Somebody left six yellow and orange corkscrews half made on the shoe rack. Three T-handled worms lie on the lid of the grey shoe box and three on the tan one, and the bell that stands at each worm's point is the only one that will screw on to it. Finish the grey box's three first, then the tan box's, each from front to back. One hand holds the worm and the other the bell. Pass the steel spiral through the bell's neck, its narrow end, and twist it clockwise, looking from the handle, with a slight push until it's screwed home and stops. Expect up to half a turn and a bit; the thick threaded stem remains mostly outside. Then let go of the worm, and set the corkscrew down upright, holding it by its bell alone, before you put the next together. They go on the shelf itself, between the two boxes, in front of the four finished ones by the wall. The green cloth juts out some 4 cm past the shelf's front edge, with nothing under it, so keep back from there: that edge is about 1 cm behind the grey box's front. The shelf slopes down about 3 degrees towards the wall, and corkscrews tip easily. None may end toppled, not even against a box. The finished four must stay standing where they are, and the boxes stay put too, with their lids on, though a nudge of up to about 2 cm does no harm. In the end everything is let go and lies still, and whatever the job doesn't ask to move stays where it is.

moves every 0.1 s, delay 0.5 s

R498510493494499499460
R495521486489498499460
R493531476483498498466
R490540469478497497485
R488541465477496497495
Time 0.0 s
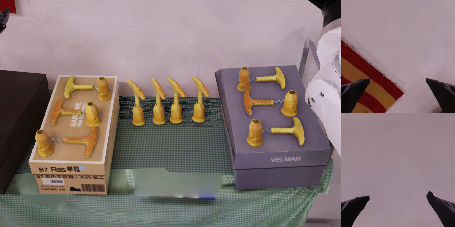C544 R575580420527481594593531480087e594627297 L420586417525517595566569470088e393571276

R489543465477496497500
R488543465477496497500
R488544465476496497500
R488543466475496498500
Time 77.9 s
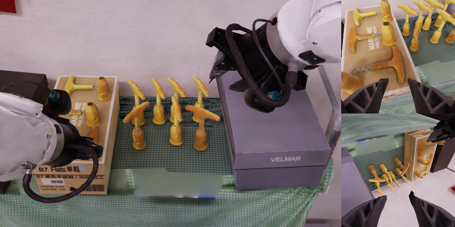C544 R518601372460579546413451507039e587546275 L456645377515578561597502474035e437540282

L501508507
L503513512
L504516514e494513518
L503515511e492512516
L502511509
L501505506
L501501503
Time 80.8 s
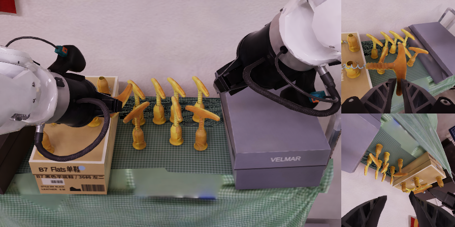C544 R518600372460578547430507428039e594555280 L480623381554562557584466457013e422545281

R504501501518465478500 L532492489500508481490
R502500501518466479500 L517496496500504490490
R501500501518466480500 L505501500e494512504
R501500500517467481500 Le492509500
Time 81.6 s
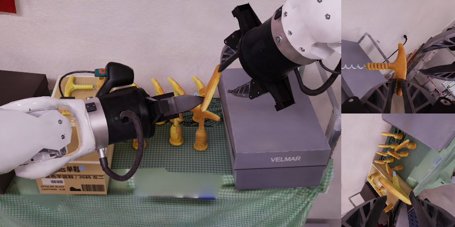C544 R517600372459579546552561441039e591551279 L513610370591511539534428439013e410562292

hold
hold
hold
R498502502503501498500
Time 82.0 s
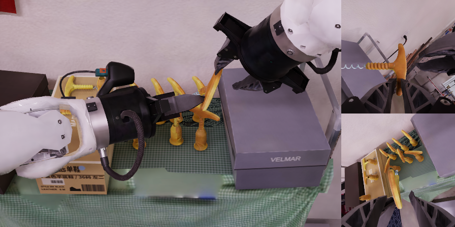C544 R518601372460579546582553479039e590551279 L513610370592510539534428440013e409564292

R497505504506501495500
R493511505508500492500
R491516508509501490500
R491519508504500494500
R492518508e484494506
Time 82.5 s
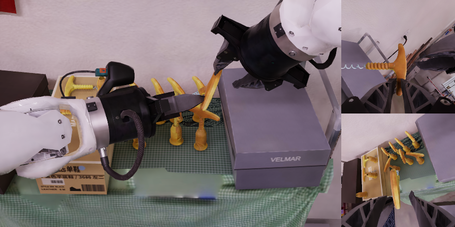C544 R518601372460579547583553481039e590551280 L513610371591510539534428440013e409564292

R499511506e489494502
R502504502
hold
hold
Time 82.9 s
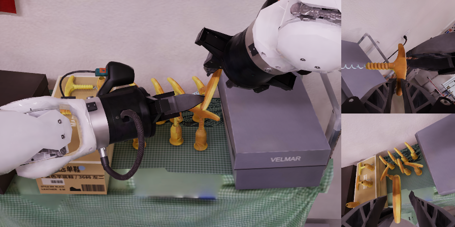C544 R514605376469577556588545487039e586549280 L513610371591510539534428440013e409564292

hold
hold
R501500500500500500461
R501500500500500500461
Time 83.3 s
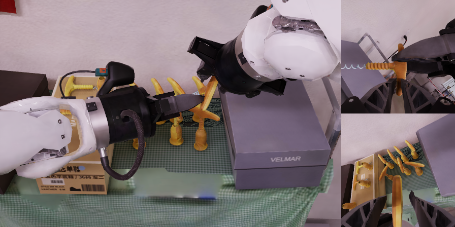C544 R514608377470577556588545486039e583547282 L513610371591510539534428440013e409564292

R500500500500500500476
R501500500500500500488
R501500500500500500488
R501500500500500500488
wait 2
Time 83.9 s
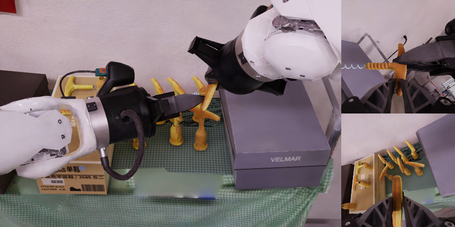C544 R514608377469577556588545486013e583547282 L513610371591510539534428440013e409564292

hold
hold
L499500500500500500534
L499500500500500500534
L500500500500500500525
L500500499500500500506
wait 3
L490499495500499502500
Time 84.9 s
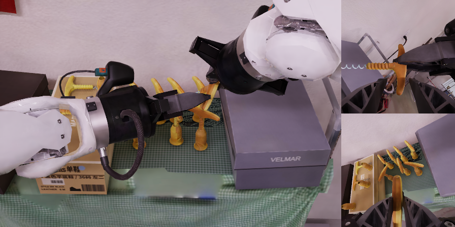C544 R514608377470577556588545486012e583548282 L513609371591510539534428440045e409564292

L480498491501498503500
L465497489502495505500
L455499487503493508500
L448506492505491511500
L446514499506489514500
L445520504506487516500e480509465
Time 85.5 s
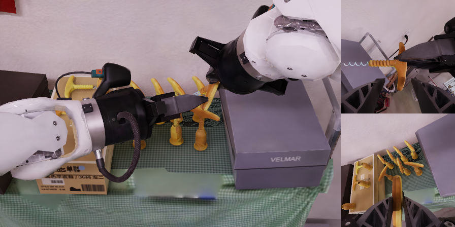C544 R514608377470577556588545486012e583548282 L509610369591512540536429440045e405564288

L445522506507487516500e483509469
L446524506507487515500
L446527508506487517500
L446527508506487518500
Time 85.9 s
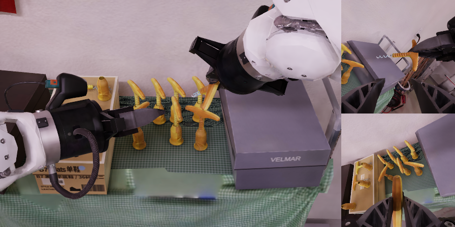C544 R514608377469577556588545486013e583548282 L488615366581525553556441442045e397564274

L445528508506486518500
L447529506506487518500
L449530506505488518500
L459526504503490514500
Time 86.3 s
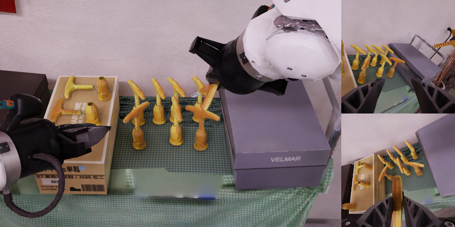C544 R514608377469577556588545486013e583548282 L465627370561537570579464450045e392565264

L469521502502492510500e500503507
L484511501501496505500e498504503
L497505500
hold
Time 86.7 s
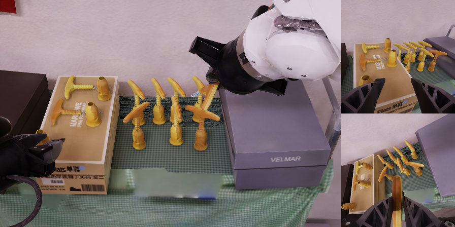C544 R514608377469577556588545486013e583548282 L444636374538541583592489463045e393563262

hold
hold
hold
hold
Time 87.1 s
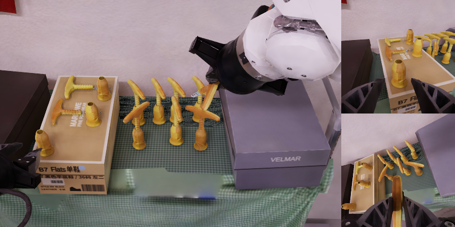C544 R514608377469577556588545486013e583548282 L434643375526543587596501471045e393563264

hold
L501502505
L502505510
L504509516
L506513520
L505513517
L504512513
L502506507
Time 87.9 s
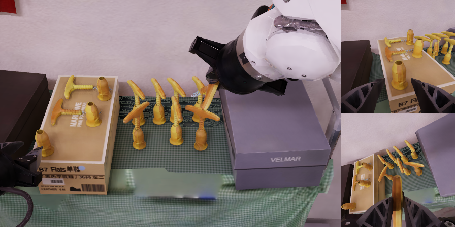C544 R514608377469577556588545486013e583548282 L434643376526542587596501471045e393564266

L501503502
hold
hold
hold
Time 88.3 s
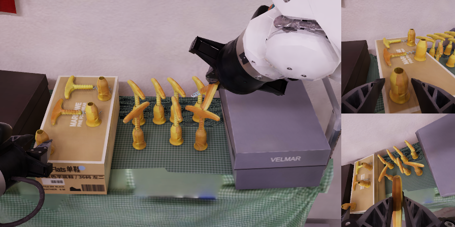C544 R514608377469577556588545486013e583548282 L436647384526542587596501471045e394567273

hold
L500500500500500500460
L500500500500500500460
L500500500500500500469
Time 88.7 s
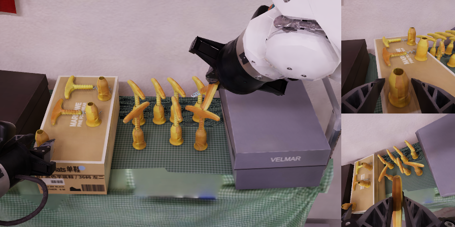C544 R514608377469577556588545486013e583548282 L437648385526542587596501471045e394568275

L500500500500500500472
L500500500500500500472
L500500500500500500472
R499499500497508505490 L500492500
R499499499493515511490 L500483501
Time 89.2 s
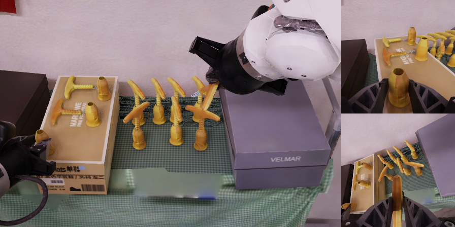C544 R514608377469577556588545486013e583547282 L437648385526542587596501471029e394567275

R500499498489523518490 L514477503503502503490
R502499499485530524490 L527474505506503506490
R502500498483533526490 L545481506510505510490
R502500498483534526490 L554490507512506513490
R501500497482534525490 L562501504510508514490
R500499497482534525490 L564502505511508514490
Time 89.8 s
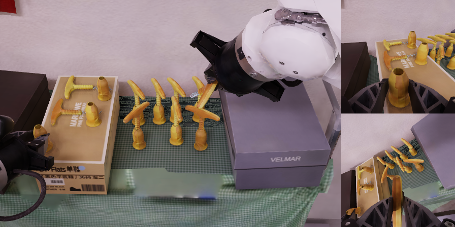C544 R513608377469577555574556463013e584548282 L438643386525542588596503472029e396565275

R500498498482534525490 L565503505511508515490
R500499497481534525490 L566503505511508515490
R500499497481533524490 L563501505511508513490e547506534
R499499497482532523490 L561501504510507512490e544509528
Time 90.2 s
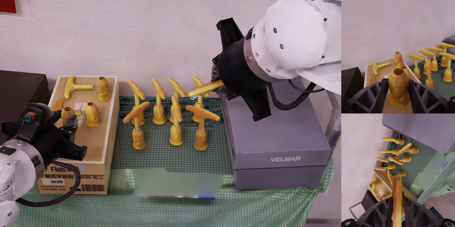C544 R514608376466578553527562426013e588551282 L454635389524531592593521469029e404561283

R499499498486525518490e501499498 L553499501508505510490
R500500498489518513490e496490493 L550496496506505508490
R504500501495510505490 L536495494503503504490
R503501502 L525495493
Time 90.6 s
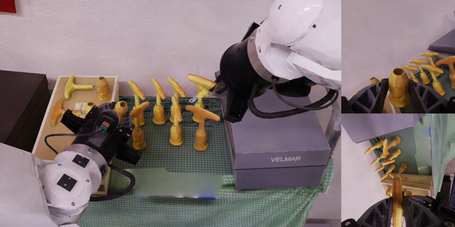C544 R514607375463578550456532416013e592555284 L482634392528517594582547467029e426559300

L512497496
Re497494496 L505499498
Re497494496
R502500501
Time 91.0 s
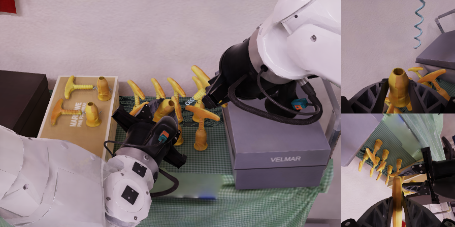C544 R513606374460578548430508429013e592556284 L500632391531512594575558468029e438561306

hold
hold
hold
R499502502
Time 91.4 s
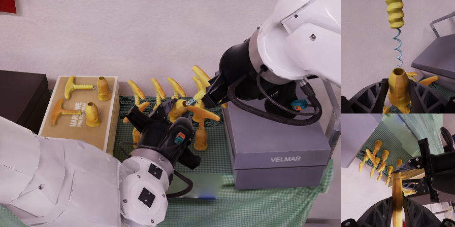C544 R513607374460578548430508429013e592555283 L503631390531511594575558468029e441560306

R498505503
R498508503
R498508503e493493499
R498507503e491491497
R500505503
R500504502
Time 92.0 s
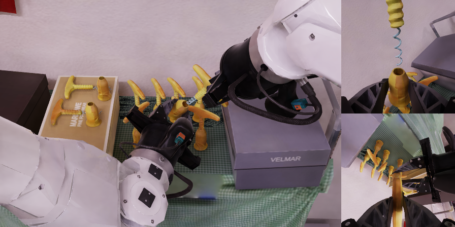C544 R513607375460578548429508430013e591554283 L503631390531512594575558468029e441560306

R499504501
R499502500
Re497496497
Re497496497
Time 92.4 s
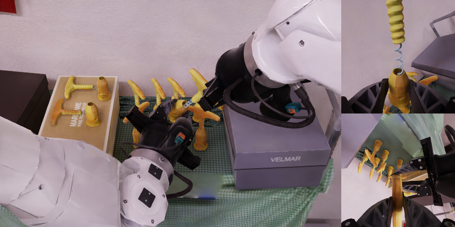C544 R512609376460578548430507429013e589553283 L503631390531512594575558468029e441560306

hold
hold
hold
R499505502
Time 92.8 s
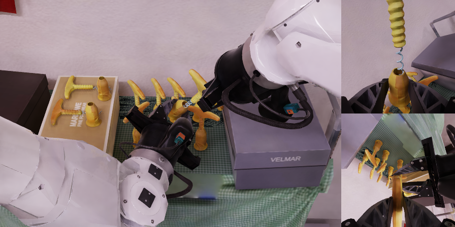C544 R512610376460578548429508430013e588553284 L503631390531512594575558468029e441560306

R497509505501500500490
R497513508501499501490
R497515508501498503490
R498513507500498504490
R500510505500498504490
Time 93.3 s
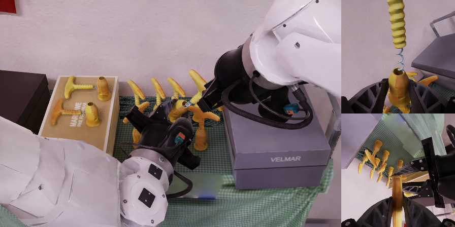C544 R512611376460578548429508430013e588552284 L503631390531512594575558468029e441560306

R498507504
R498506503
R498505502497505503490
R498504502494509506490
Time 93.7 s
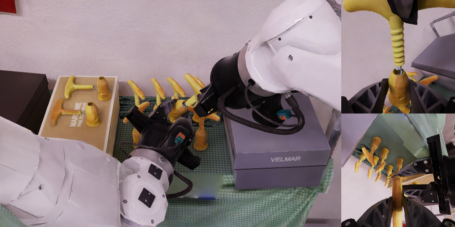C544 R510616379457576549431507428013e588554286 L503631390531512594575558468029e441560306

R499503501493511507490
R499503501492513507490
R499503501492513507490
R499502501492512508490
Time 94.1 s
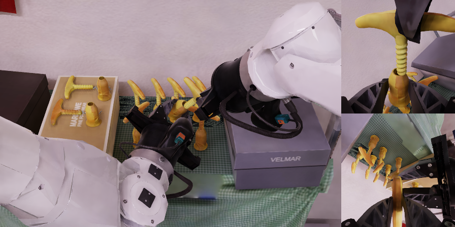C544 R509618381454575548429502430013e588556288 L503631390531512594575558468029e441560306

R499502501492513508490
R500502501492514507490
R500501501493513506490
R500501501493513507490
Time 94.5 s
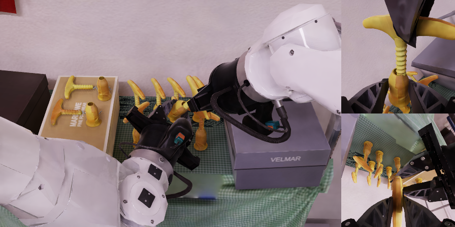C544 R509619381455575548419488442013e588556289 L503632390531512594575559468029e441560306

R500501501491516508490
R501501500490518509490
R501501500490519509490
R501501500489520509490
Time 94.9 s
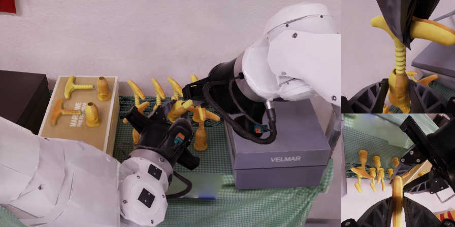C544 R509619381456575548411471464013e587556289 L503632390531512594575559468029e441560306

R500500500489520510490
R500500500490519510490
R499500500490519510490
R499501501490520510490
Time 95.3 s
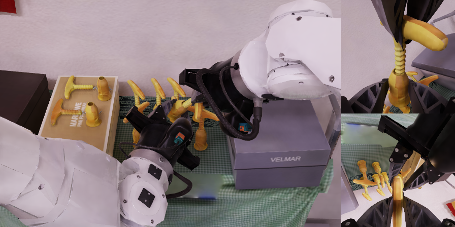C544 R509618381457576549411456489013e586555289 L503631390531512594575558468029e441560306

R499501501490519511490
R500501501490519511490
R500501500492517510490
R500501500493514508490
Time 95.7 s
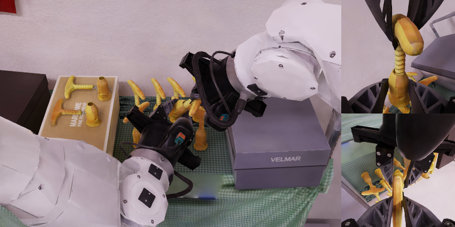C544 R509618381460577549423443527013e585555289 L503631390532512594575558468028e441560306

R500501500496507505490
hold
hold
hold
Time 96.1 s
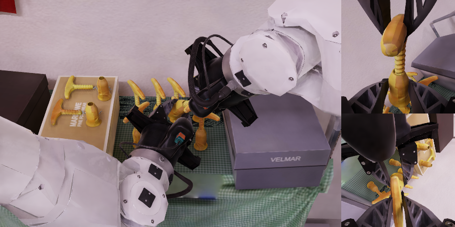C544 R509618381461578549444438554014e584555290 L503631390531512594575558468028e441560306

hold
R500501501500500500522
R500500501500500500522
R501500500500500500517
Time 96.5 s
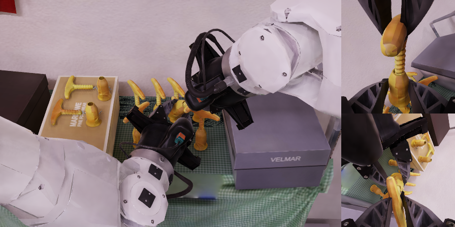C544 R509618381461578549450437560014e585556291 L503631390531512594574558468028e441560306

hold
hold
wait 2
R503494497 L499508502498499498490
R506489493 L498515505496498496490
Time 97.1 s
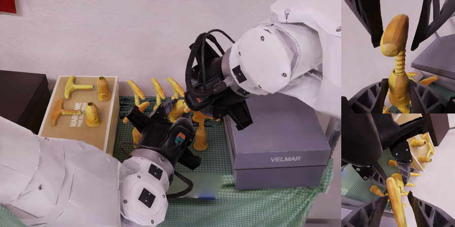C544 R509619381461578549450437560035e585556290 L503631390532511594575558468028e441561306

R510480488 L507532502487494486490
R512474484 L516545499478491477490
R512470483 L524552497475491473490
R512470483 L523553498475490473490
R509476486 L519553502481492480490
R506481490 L513550507487494486490
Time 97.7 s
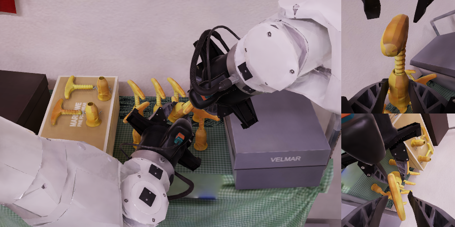C544 R511616379461578549450438560035e587555288 L503636391529515594579552467028e441564308

R502491494 L508543508493497493490
R500496498 L505535509
L503524504
L501516500
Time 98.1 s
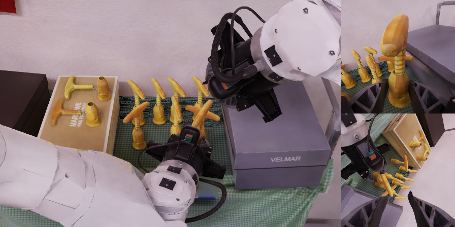C544 R517604372461578549450437560035e592553281 L513658391526539588595506469028e439580315

L501509499
L500506499
L500504499
L500502500
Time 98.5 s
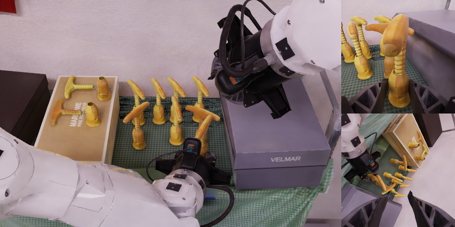C544 R518602370461578549450437560035e593553278 L515672395526542587596498472028e442591319

hold
hold
hold
hold
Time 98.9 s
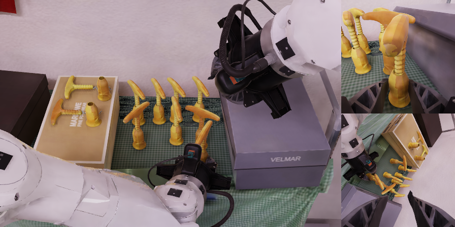C544 R518602370461578549450437560035e593553278 L515674394526543587596498472028e443593319

hold
hold
L500500500500501500514
L500500500500501500512
L498500500500500501510
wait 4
L498496492
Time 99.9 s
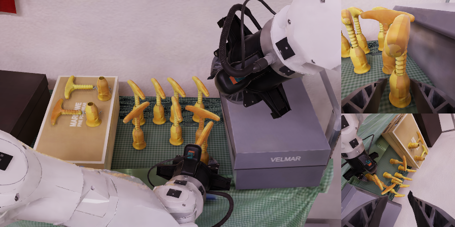C544 R517601370461578549450437560035e593553278 L515674394527542586596498471039e443593319

L495493484
L491486474500499499500
L489481466
L476476475498498500500
L462472488496497500500
L448468506495495499500
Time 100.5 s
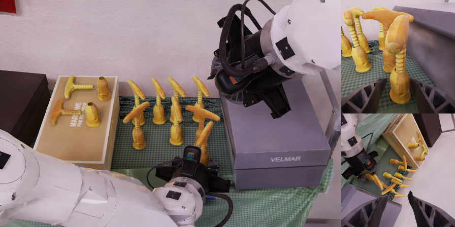C544 R517601370461578549450437560035e593553278 L515673391527543586596499471040e441590318

L443468515495494499500
L439467520495493499500
L440468520494494499500
L438468521494493499500
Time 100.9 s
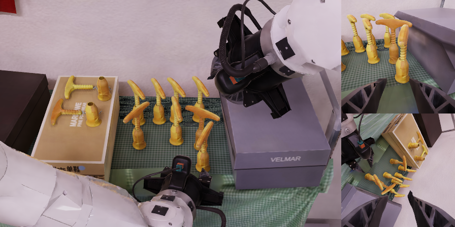C544 R517601370461578549450437560035e593553278 L505665381525546585596498473040e431582314

L437469522494491499500
L436475520492490500500
L435480519491489502500
L435490517489487504500
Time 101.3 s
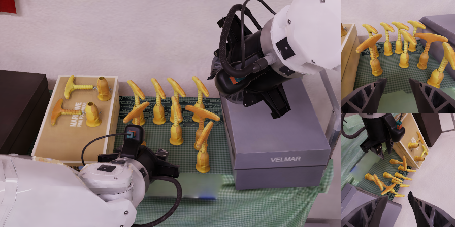C544 R517601370461578549450437560035e593553278 L483654386520555581598496479040e414574303

L437498515488486505500
L450501512490489505500
L464501509492492504500
L482501505496495502500
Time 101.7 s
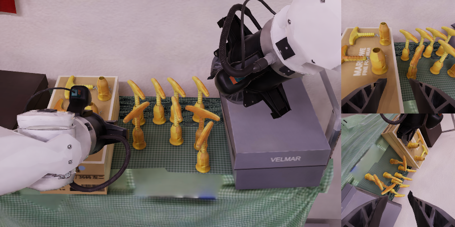C544 R517601370461578549450437560035e593553278 L461646393511564576599496489040e405571293

L494500502
hold
hold
hold
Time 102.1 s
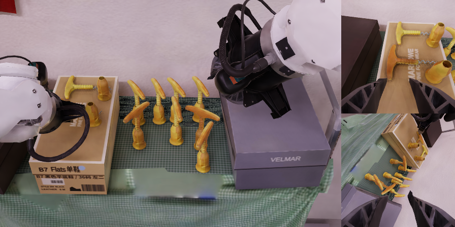C544 R517601370461578549450437560035e593553278 L437646398493577563600503507040e405569292

L499505504
L499509507
L498514511
L498517514
L498515512
L499512510
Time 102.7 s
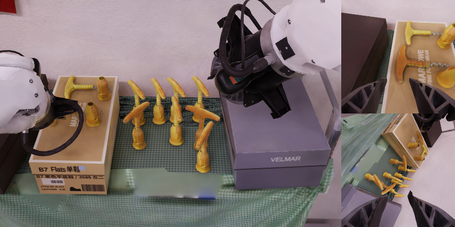C544 R517601370461578549450437560035e593553278 L436646399492577563600503509040e407570294

L500506506
L501501502
L501498502
L501498502
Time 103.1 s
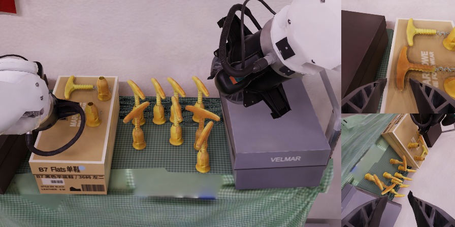C544 R517601370461578549450437560035e593553278 L435652404492577563600503509040e409572297

L501499501
hold
hold
L501500500500500500460
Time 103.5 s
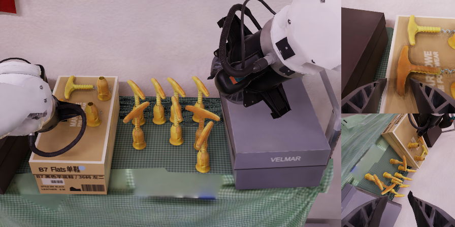C544 R517601370461578549450437560035e593553278 L435654405491578563600504509040e410573299

L500500500500500500460
L500500500500500500475
L500500500500500500487
L500500500500500500487
L500500500500500500487
R500500501497506503500 L500488503
R501500501494512507500 L500477505
